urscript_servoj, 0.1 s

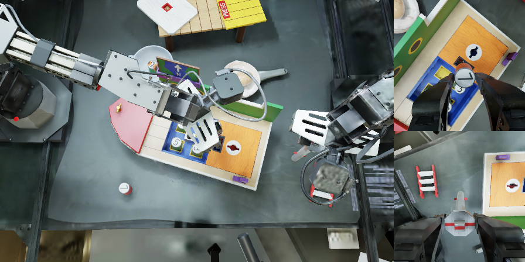R joints 32 -14 19 0 84 -38, -154 -231 218, -1 0 -100, 33 94 -1, 38. L joints -16 13 1 17 51 -50, -99 -23 174, 9 -48 -87, -91 -39 12, 27. Camera -313 20 825, 30 -1 -95, 0 -100 1
servoj([0.5516, -0.2389, 0.3282, 0.0080, 1.4598, -0.6626]) # right
rq_move(102) # right
servoj([-0.2845, 0.2287, 0.0131, 0.2993, 0.8927, -0.8810]) # left
rq_move(147) # left

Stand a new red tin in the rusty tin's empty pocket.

rq_move(147) # right
servoj([-0.2678, 0.2799, 0.0068, 0.2926, 0.9844, -0.8880]) # left
rq_move(188) # left
